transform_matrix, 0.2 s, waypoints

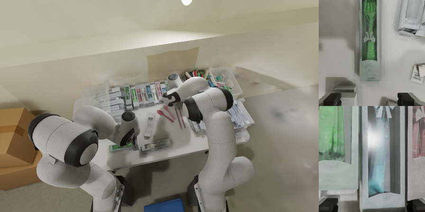R 618 -148 40, 4 -17 -98, 19 -97 18, 75. L 279 151 101, -1 1 -100, 98 19 0, 62. Camera -164 -18 1148, 55 1 -84, -1 -100 -2
right matrix: 0.981 0.192 0.036 0.618 0.195 -0.966 -0.171 -0.148 0.002 0.175 -0.985 0.040; gripper: 0.075
left matrix: -0.187 0.982 -0.006 0.279 0.982 0.187 0.009 0.151 0.010 -0.004 -1.000 0.101; gripper: 0.062

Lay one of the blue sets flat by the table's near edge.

right matrix: 0.980 0.194 0.034 0.620 0.197 -0.964 -0.178 -0.147 -0.002 0.182 -0.983 0.040; gripper: 0.076
left matrix: -0.191 0.982 0.000 0.277 0.982 0.191 0.003 0.151 0.003 0.001 -1.000 0.104
